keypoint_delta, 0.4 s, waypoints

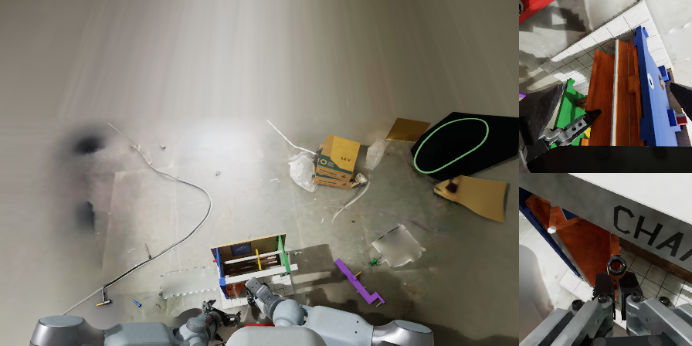R -74 1398 309, -49 72 49, 70 0 71, 5. L -137 1391 234, 27 84 47, -92 7 40, 100. Camera 1564, -1 87 50, 100 2 0

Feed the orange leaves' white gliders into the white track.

R492499498507502505500502498 L500500500496500502504500498
